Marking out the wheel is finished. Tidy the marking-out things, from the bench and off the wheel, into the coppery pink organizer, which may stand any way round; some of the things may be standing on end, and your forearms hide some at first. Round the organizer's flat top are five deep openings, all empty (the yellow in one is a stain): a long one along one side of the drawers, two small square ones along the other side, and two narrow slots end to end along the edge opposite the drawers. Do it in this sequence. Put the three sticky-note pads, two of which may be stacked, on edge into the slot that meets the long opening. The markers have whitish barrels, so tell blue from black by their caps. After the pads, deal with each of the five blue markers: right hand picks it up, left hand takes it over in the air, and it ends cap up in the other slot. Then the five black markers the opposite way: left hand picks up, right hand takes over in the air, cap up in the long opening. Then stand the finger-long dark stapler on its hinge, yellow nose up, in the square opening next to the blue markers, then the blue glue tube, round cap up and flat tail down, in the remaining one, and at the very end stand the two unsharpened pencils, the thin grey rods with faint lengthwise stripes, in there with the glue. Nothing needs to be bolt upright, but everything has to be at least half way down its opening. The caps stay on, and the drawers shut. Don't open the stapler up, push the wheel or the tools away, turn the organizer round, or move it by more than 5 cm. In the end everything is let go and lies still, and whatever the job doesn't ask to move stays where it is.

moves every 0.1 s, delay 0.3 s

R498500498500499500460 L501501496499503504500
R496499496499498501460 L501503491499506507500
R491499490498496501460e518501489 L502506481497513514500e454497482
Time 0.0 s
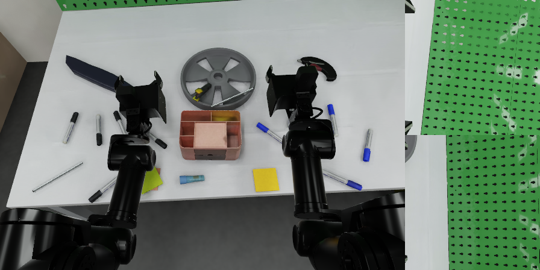C563 R566675405496505600600502504108e563663265 L446671398494488599600492505108e441666262

R488498486498494502460e525501485 L503509473495518520500e439493477
R487500481496491501465 L504510468495522526500
R485499477495490501477 L506511465495523526500
R479497474495488502490 L504512465495522526500
R478498472495488503500e533495480 L503512465495522526500
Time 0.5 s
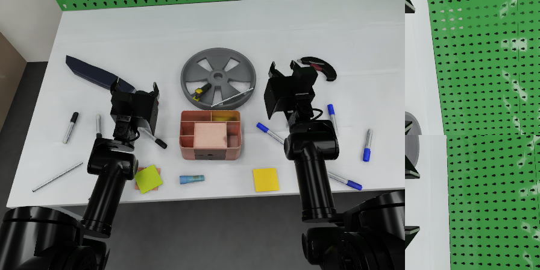C563 R561674401488507599599506511050e568664261 L447673390517494598598514484108e427664256

R478499472495488503500e537493482 L503512465494522525500
R480500472495487501500 L502511466495522525500
R480498473495488502500 L503510466495523526500
R477497472495488503500 L503510466495523526500
R477497472495488503500e521492488 L503509466495523525500
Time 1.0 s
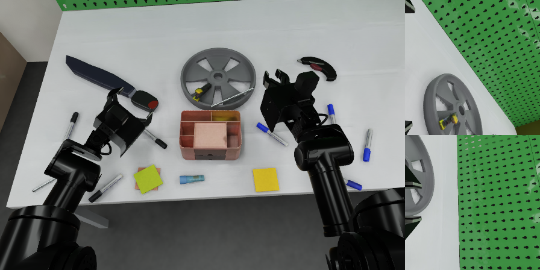C563 R549672387466514593594513533034e580662252 L449679372554523581564552443108e401652249

R478498472495488503500e522492490 L503510466495523525500
R479498473495487502500 L502510467495522526500
R478498473495488503500 L502508468496522525500
R477497473495488503500 L503508467496523525500
R477497472494488503500 L503508467495523525500
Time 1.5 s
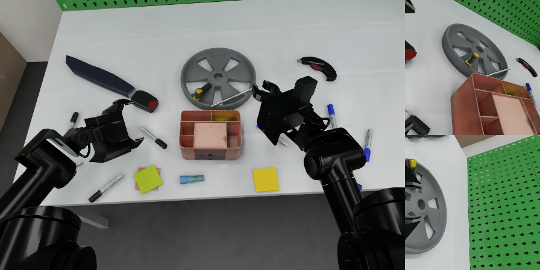C563 R539669375447518583585522549034e588660247 L451685356563554555514562423108e387638251

R478496473495488503500 L504506468495523524500
R478496473495487503500 L504506470496523524500
R478497474495488503500 L504506470496523524500
R478496475496489503500 L505506469496523523500
R480496477496490502500 L507505470496523523500
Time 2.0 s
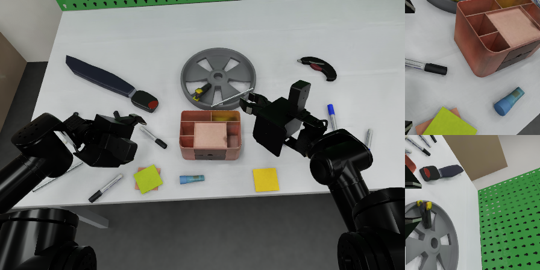C563 R527667362430521568571532563034e593657244 L451691338547585524456546423108e381629257

R483497480496490502500 L507506469496523523500
R487497484497492502500 L508507474496520519500
R490497488498494501500 L507510478497517516500
R492497492499496501500 L505514488499509508500
R495498495 L505517495499503502500
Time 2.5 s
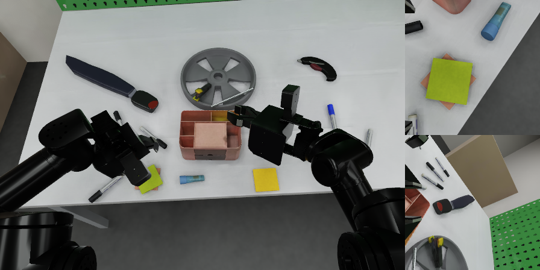C563 R517666349417522551555541573034e596656244 L451696321507600502414507449108e385632264

R497499497 L501512499
R499500498 L502505499
Le498497502
Le498496502
hold
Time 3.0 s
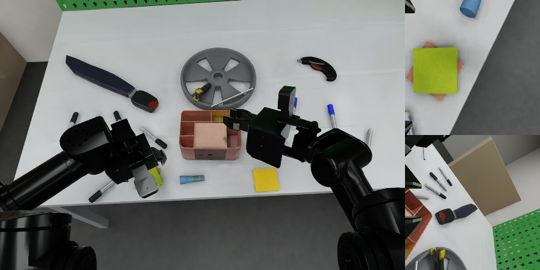C563 R514665347415522547552542574034e596655245 L453701318499600500410499456108e388636267

hold
hold
L497509500500500499476
L495518499500499499476
L493531498500498501481
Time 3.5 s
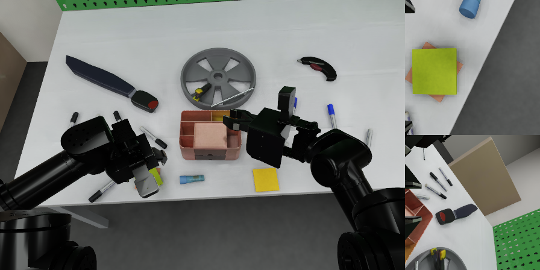C563 R514665347415522547552542574034e596655244 L453701318499600500410499456108e388636267

L495539496499499501495
L499532495
L500521496
L501509499
L500504498
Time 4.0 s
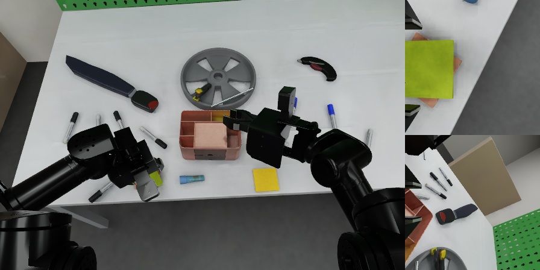C563 R514665347415522547552542574034e596655244 L451713318500600501411500455084e389637266

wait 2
L500502499
L500503499
L500504499
L501504500
L501504500
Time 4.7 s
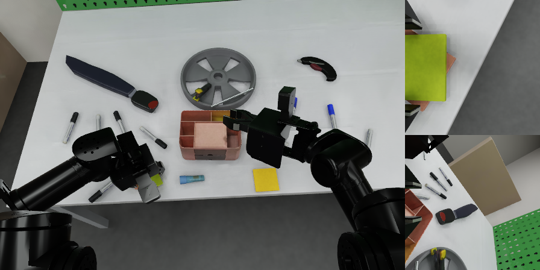C563 R514665347415522547552542574034e596655244 L451717318500600500411500454084e390639266

L501504500
L500503500
L500504500
L500500500
hold
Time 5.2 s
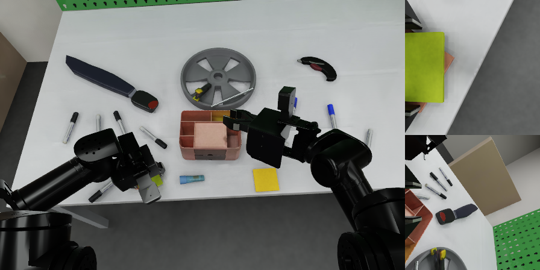C563 R514665347415522547552542574034e596655244 L451718318500600500411500455085e391640266

hold
hold
L500497500
L500493500
L500494500
L500497502
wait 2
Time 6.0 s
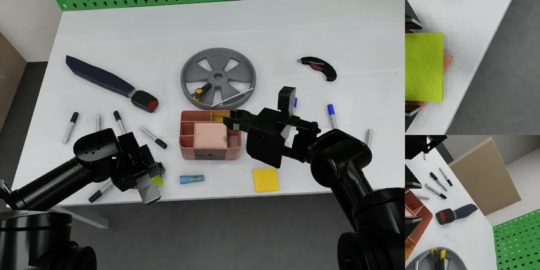C563 R514665347415522547552542574034e596655244 L451717317500600499411499455085e391639266

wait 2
L500499501500500500460
R500499500 L500500501500500500460
L500500500500500500460
L500500500500500500460
L500500500500500500460
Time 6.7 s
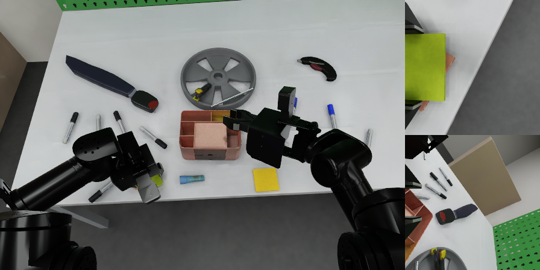C563 R514665347415522547552542574034e596655244 L451716318500600500411500455074e390639266

L500500500500500500460
L500491500
L500482500
L505468505503498497490
L510460510505495494490
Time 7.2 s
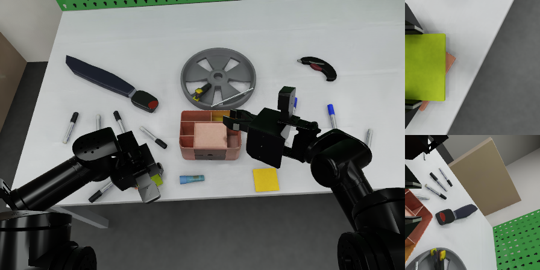C563 R514665347415522547552542574034e596655244 L451716317500600499411499455074e390638266

L522463518508490489490
L530470524510487484490
L535473525511485482490
L535474525511485482490
L537474525511485482490
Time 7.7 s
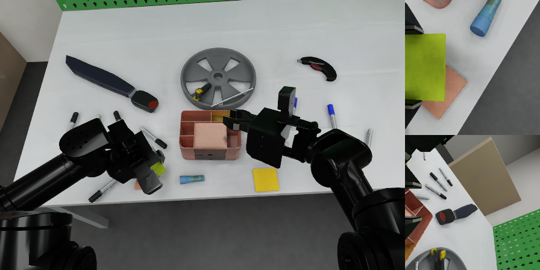C563 R514665347415522547552542574034e596655244 L459699325514598511419518444074e388637265

L535474525511485482490
L536473524512485482490
L536474524511485482490
L537474523510486481490
L536474524511485481490
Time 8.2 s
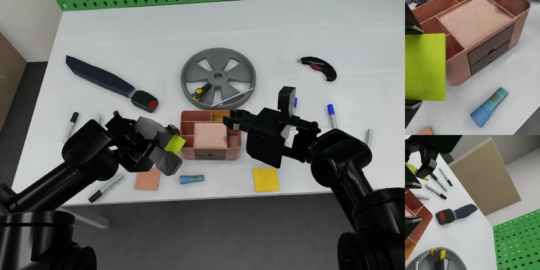C563 R514665347415522547552542574034e596655244 L474687338535587536444550434074e393643262

R497501498496499502500 L532477521509487484490
R495502495493499504500 L529482516507490486490
R485504497490499507500 L520488511505493490490
R476506499487499509500 L513494506503495493490
R471506506492499506500 L507498503501497497490
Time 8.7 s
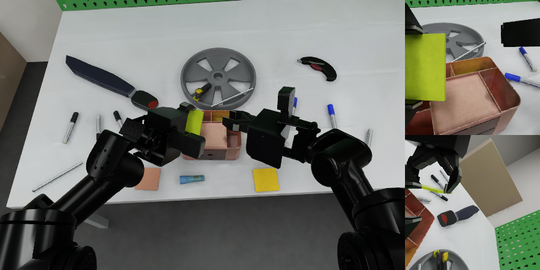C563 R514665346414523546551546573034e596656245 L491674351545564562480575437074e405654260

R472503513498500503500 L503501500
R479501512
R485499508
R493499505
R497499502
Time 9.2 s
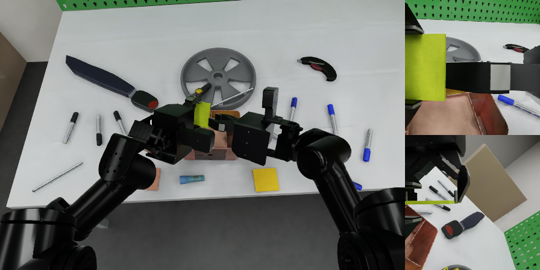C563 R503669347412522542546559567034e588659249 L495672354546558567490579439074e412658259

hold
hold
hold
R499500501500500500465
R499500501500500500466
R500500500500500500477
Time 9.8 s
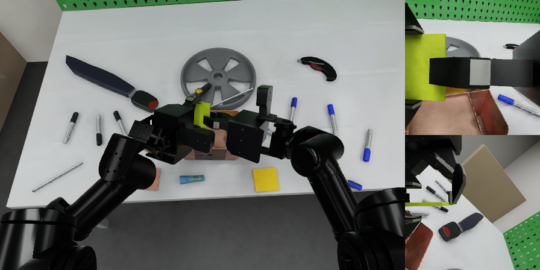C563 R500669348412521542546559567034e586660251 L495672354546558567490579439074e412658259

hold
hold
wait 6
L500500500500500500535
R499499500 L500500500500500500535
L500500500500500500530
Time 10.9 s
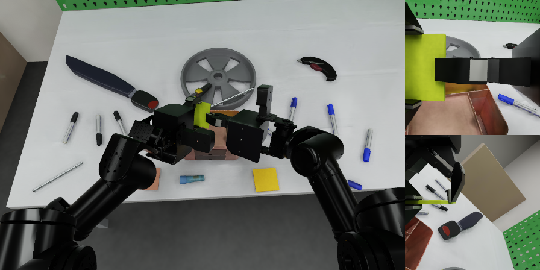C563 R501669349412521542546559567004e586660251 L495672354546558567490578439074e412658259

R502503503 L500500500500500500513
R502503502 L495495494
R501501502 L491490488
R502501503501498496496 L481488478500505504500
R503500504501495493496 L474490471499509508500
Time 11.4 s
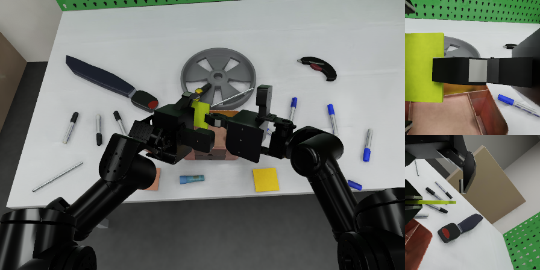C563 R500668348411521542545559567004e586660252 L495671354546558567490579439108e410657259

R507499508501489485496 L469502473499514515500
R509498512501485479496 L470515477499519520500
R513494519503483474496 L467521481498521522500
R515492521504481472496 L466520484499521523500
R516490523505480472496 L466520485499521523500
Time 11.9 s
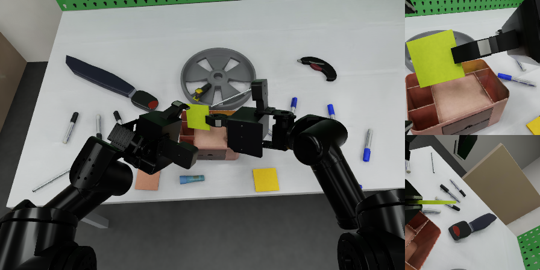C563 R501671349411534531546553571004e589657262 L486669342548566558469575441108e397648256

R517489526505481472496 L468520484498522522500
R518488527505481471496 L468520484498522522500
R517487527505481471496e498427564 L468520484499521522500
R517485529506481472496 L469520483499521521500
R518484530506481472496 L469520482498522521500
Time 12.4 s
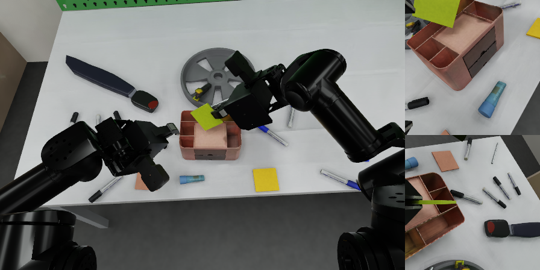C563 R506672353431573502536532587004e594638295 L471680331537585537424551460108e384632261

R514484529506481472496 L469520484498522522500
R511484526505480473496 L470520484499521521500
R507486522505482477496 L477519487499518517500
R505489520505485481496 L482520489498514514500
R501499512503492489496 L491519496499507507500
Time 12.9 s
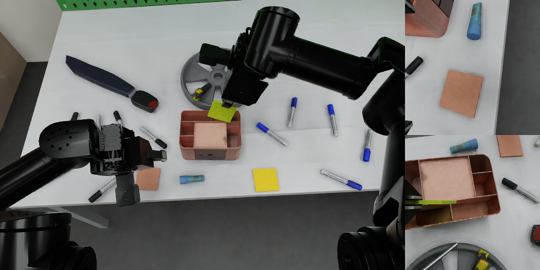C563 R515672362476596487515517597004e586607319 L455691322514596524401516495108e382627265

R498507506502497496496 L498518500
R499508501 L500511500
R500505499 L500505497
L500501498
hold
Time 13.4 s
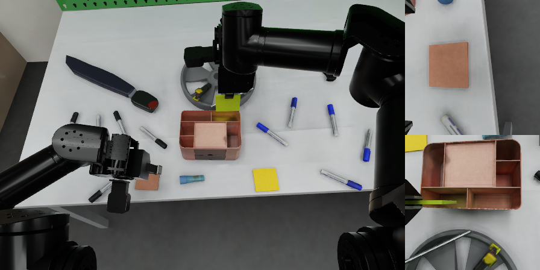C563 R517671368500599490501510599004e575595324 L449700319503598522401500510108e384629268

hold
R497507497500501500496
R494512495
R495527494499501500496
R497539496
R500538496
R499531496
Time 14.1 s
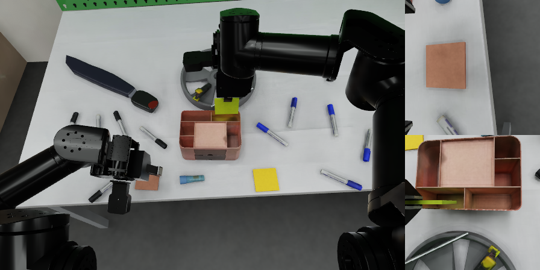C563 R516675367500600491502509600004e574598324 L450700319503598521401500510108e384629268

R499520498
R499515498
R499508498
R500503499
hold
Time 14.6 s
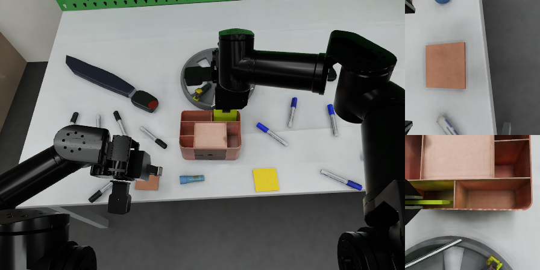C563 R515689367500599490503510599004e571606323 L450700318503598521401500511108e384629268

hold
hold
R500500500500500500530 L500506500500500500479
R500500500500500500530 L501512500500499500479
R500500500500500500523 L502524499499498500484
R500500500500500500507 L504534499499497500495
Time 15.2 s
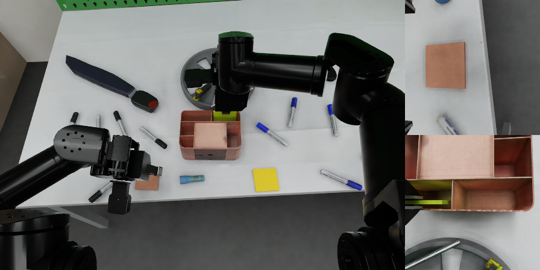C563 R515691366500599490503510599007e571607323 L449701319502598521401500511106e384630268

R500490500 L503534499
R500480501 L502529500
R496463500495502504500 L501520502
R492450499489504508500 L501513501
R489450501486505510500 L501506500
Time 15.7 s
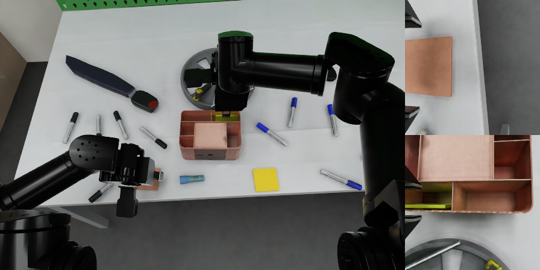C563 R515689366500599489502511599032e571606323 L450713319501598521400500508087e387635267

R489456501486505510500 L501503500
R491470500490504508500
R493480500494502505500
R497491500497501502500
R498497501
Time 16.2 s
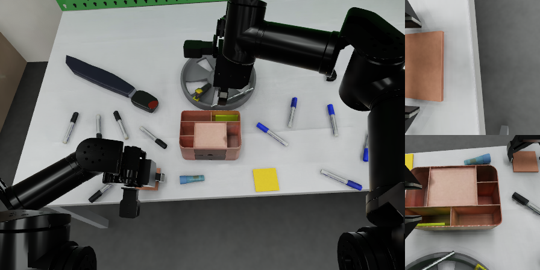C563 R510667364484593467506534594032e572597325 L450718319501598521400500508087e389637267

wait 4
L500501500
L500502500
L500503500
L500503500
L500503500
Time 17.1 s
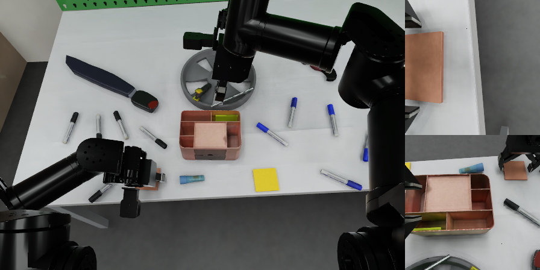C563 R509665364482592465506537593032e571596325 L450718319501598521400500508087e389637267

L500504500
L500504499
L500500500
L500500500
hold
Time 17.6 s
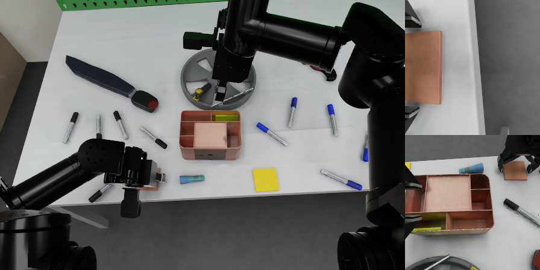C563 R509665364482592465506537593032e571596325 L450719319502598521400500508088e389637267

hold
L500496500
L500492500
L500493501
L499496502
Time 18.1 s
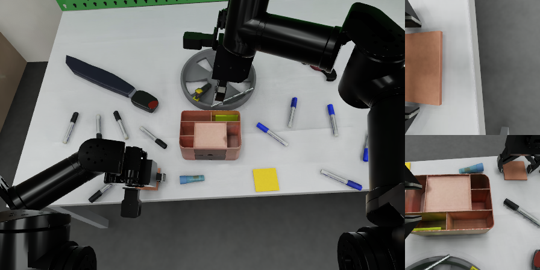C563 R509665364482592465506537593032e571596325 L451719319502598521400500508088e390637268

L499498502
L499499501
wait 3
L500500501501500500460
L500500500501500500460
L500500499500500500460
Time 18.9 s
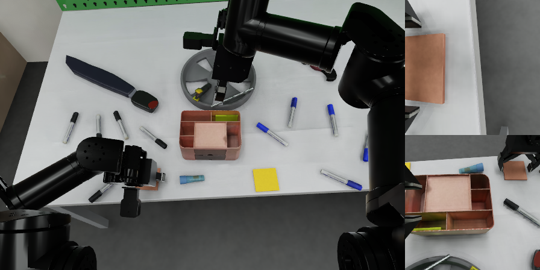C563 R509665364482592465506537593032e571596325 L451717319502598521400500508087e389637268

L500501499499500500460
L500500500500500500460
L500500500500500500460
L500490500
L500481499
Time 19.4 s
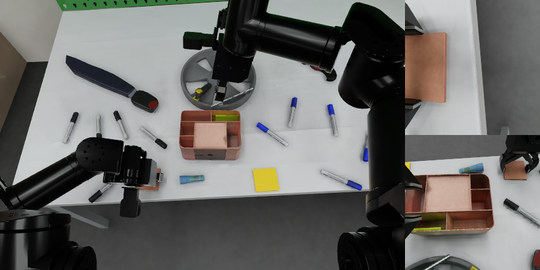C563 R509665364482592465506537593032e571596325 L451717319502598521400500508073e389637267

L505463506504501500490
L511450509508501500490
L525447517515501499490
L534451522520501498490
L543455522522502497490
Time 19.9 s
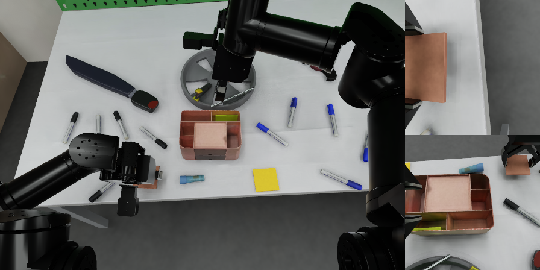C563 R509665364482592465506537593032e571596325 L452707320501597523400499508073e388635268

L544457522522502497490
L547461522523502497490
L547464523524502498490
R497496497497501502500 L550469522523502497490
R494492495494502504500 L550473522523502497490
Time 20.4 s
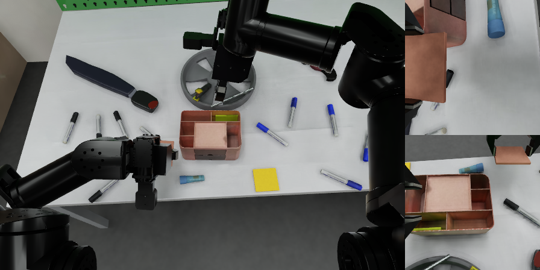C563 R509665364482592465506537593032e571596325 L470683333502580560400496508073e394640272

R487485489489503507500 L545481519521502498490
R481480484484504510500 L540489516518502499490
R477487480485504510500 L528497511512501499490
R476498477487503509500 L519501506507501499490e515510498
R481512476491501505500 L509502503504501500490e508506496
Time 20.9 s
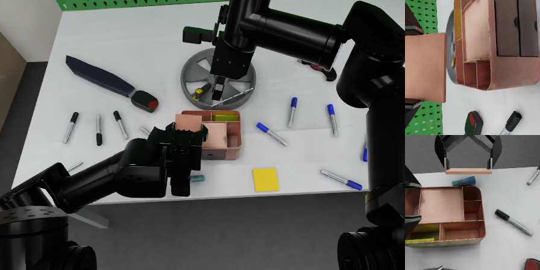C563 R504659360472583452505551586032e570597325 L491670345504549587401494508073e408650277

R487521480496501501500 L504503500
R492519485
R494513488
R498507494
R499503496
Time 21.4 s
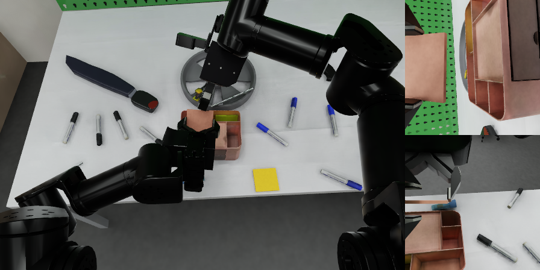C563 R497662352464575445504560580032e568601325 L496670347506543590401494509073e413653277

R500501498
R500501498
R500502499
R501502499
hold
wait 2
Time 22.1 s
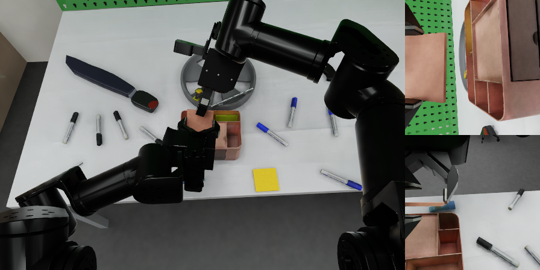C563 R496664349464575444504561579032e568603324 L496670347506543590401494509073e413653277

hold
R500500500500500500467
R500500500500500500467
R500500500500499500478
hold
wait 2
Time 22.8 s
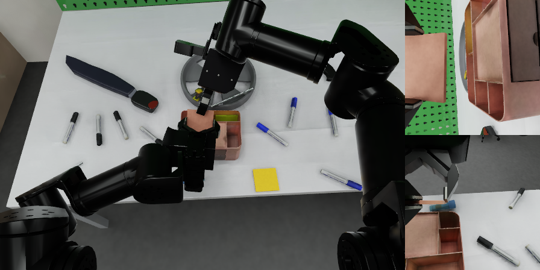C563 R496664350465575444504561579004e568604324 L496670347506543590401494509073e413653277

hold
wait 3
L499500500500500500524
R499499499 L499500500500500500524
L499500500500500500521
L500499500500500500507
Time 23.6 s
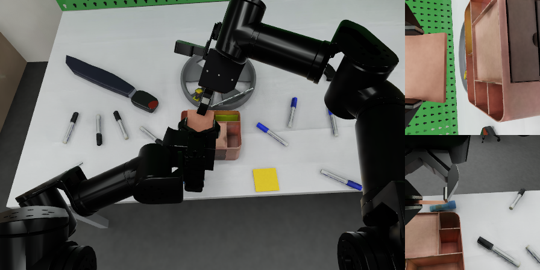C563 R496664350465575444504561579004e568604324 L496670347506543590401494509074e413653277

L499497495
L499494489
R504500504504500499496 L496491476
R508501507507500499496 L493489466
R518502514514500498496 L484499472
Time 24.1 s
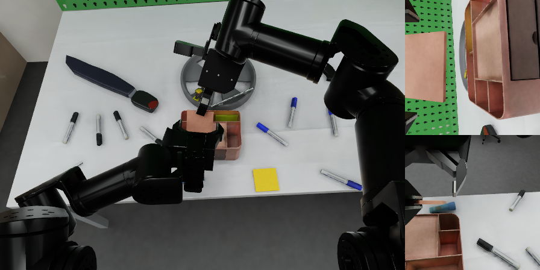C563 R496664349465575443503562579004e569603324 L495670346505543590401494509096e412653276

R527504521521499497496 L476510483
R533503524524499496496 L477513491
R536503526526499496496 L485509493
R532504523522499496496 L494504496
R528505519518500497496 L498502498e500502495
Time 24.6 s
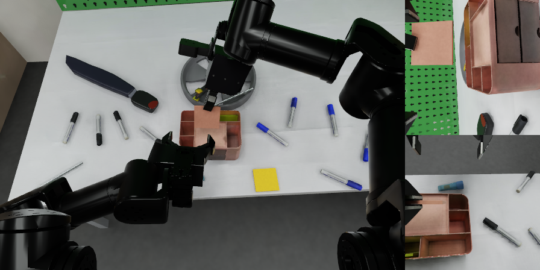C563 R503666357469589467503536593004e577602323 L487670335506543590401494509096e405651270

R516510510510500498496 Le502503496
R508515501
R502512499 L502499499
R502506499 L502499499
R501502500
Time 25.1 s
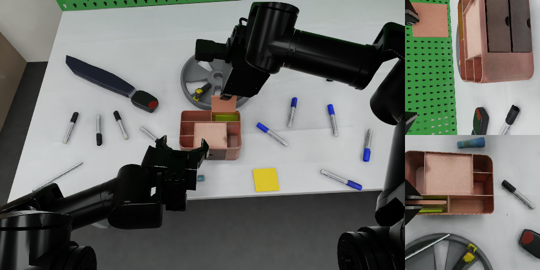C563 R513669365473596491502510599004e588602319 L485671335505543590401494509096e402650267

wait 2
R503508500
R505514500500501499496
R505529499
R503541499
R501540496
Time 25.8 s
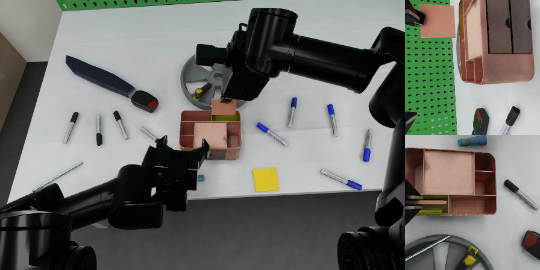C563 R513672364474596491502510599004e588604319 L486671334506543590401494509096e402650266

R500531496
R499520498
R500515498
R499509498
R499504499
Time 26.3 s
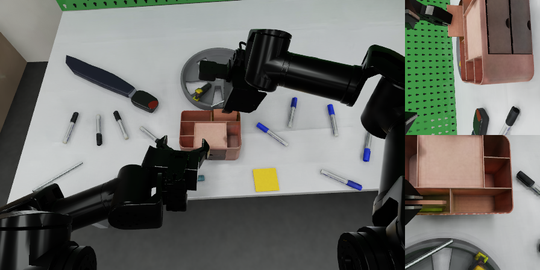C563 R515687365474596491503510599004e587611318 L486671334506543590401494509096e402650266

hold
hold
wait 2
R500500500500500500540 L501499500499501499460
R500500500500500500540 L502498500498503497460
R500500500500500500540 L503495502496506495460
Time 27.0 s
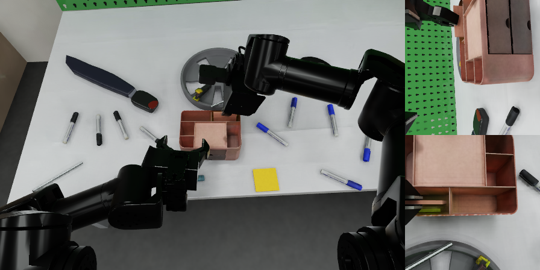C563 R515690364474596491504510599004e586613317 L486671334506543590401494509096e401650266

R500500500500500500540 L504493502494508493466
R501491500500500500540 L505488504493511491478
R502483500500500500540 L506487504492514489489
R512481487501499500537 L505484506491515489500
R523484474503499499525 L505485505491515489500
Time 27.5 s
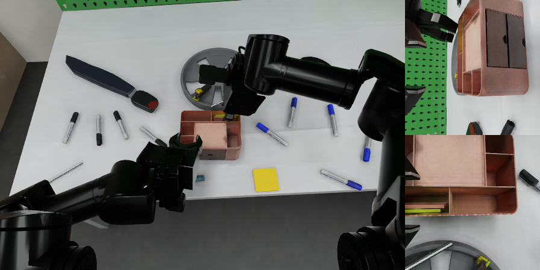C563 R514690364475596491503511599070e588612316 L490670333523551583403507523037e397645268

R536499457503499498512 L505484507492514488500
R542510449503498498500 L504487507490514488500
R545518441501498498500 L504486507490515489500
R545519441502498498500 L504486509491515489500
R545519442502499498500 L504487509492513490500
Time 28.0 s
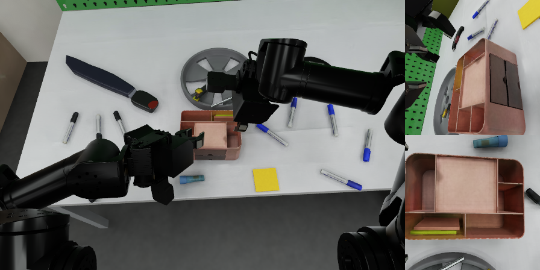C563 R522684352476597495500506600107e599610311 L495664332555555563416533544035e389635270

R544518441502499498500 L503489508493511491500
R537518450501499498500 L503490506494509493500
R531519459500499498500 L503492505495507494500
R517519478 L502493505497504495500
R507518491 L501496504498503497500
